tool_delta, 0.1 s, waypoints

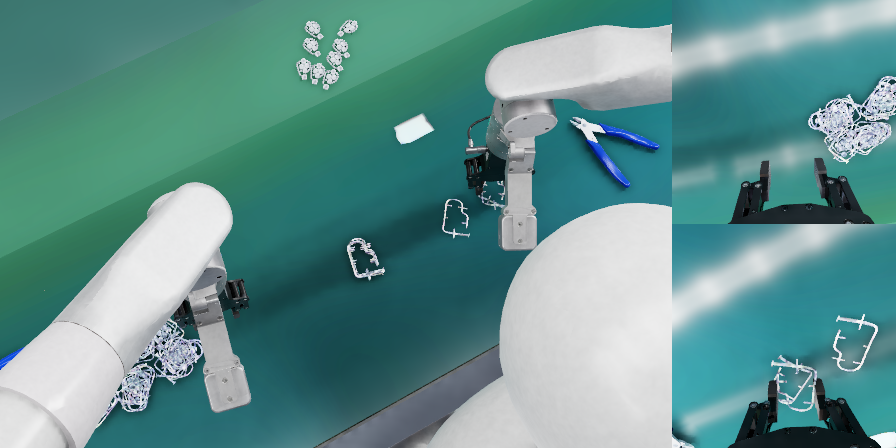R 215 1189 528, 2 100 1, -100 2 -8, 32. L -148 1120 325, 0 100 0, -95 0 -31, 42. Camera 1221, 0 93 37, 100 0 0

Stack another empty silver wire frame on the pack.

R499503495499500499497 L500500500500500500501
